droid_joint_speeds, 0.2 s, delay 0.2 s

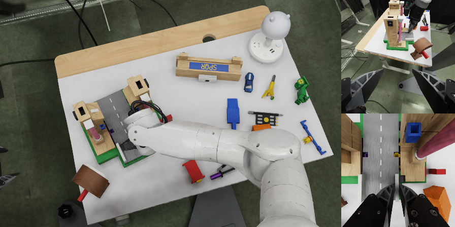R joints -45 -67 9 -80 111 35 -61, 393 -40 75, 19 4 -98, 20 -98 0, 8. L joints 73 -26 -65 -77 -16 3 -72, 390 327 222, 15 -61 -78, -97 -25 1, 69. Camera 83 -37 1230, 31 -8 -95, -26 -96 0

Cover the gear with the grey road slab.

[-0.02, -0.01, -0.04, 0.00, -0.08, -0.06, 0.02, 1.00, 0.00, 0.00, 0.00, 0.00, 0.00, 0.00, 0.00, 0.12]
